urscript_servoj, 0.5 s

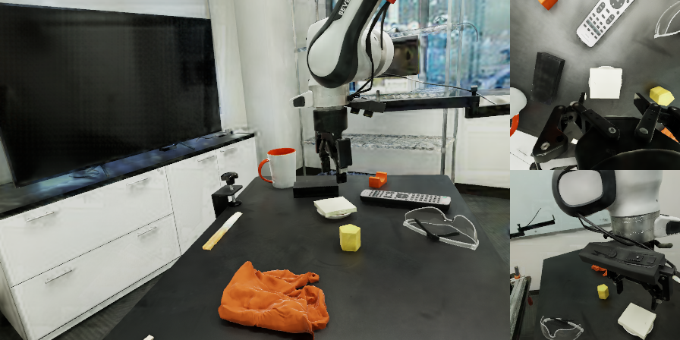R joints -17 16 -14 -130 5 146 -62, 458 -280 96, -1 0 -100, -44 90 0, 88. Camera 403 488 362, 29 -91 -29, -96 -27 -11
servoj([-0.3053, 0.2829, -0.2421, -2.2668, 0.0889, 2.5461, -1.0771])
rq_move(0)

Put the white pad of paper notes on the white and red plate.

servoj([-0.3055, 0.2735, -0.2429, -2.2685, 0.0880, 2.5412, -1.0785])
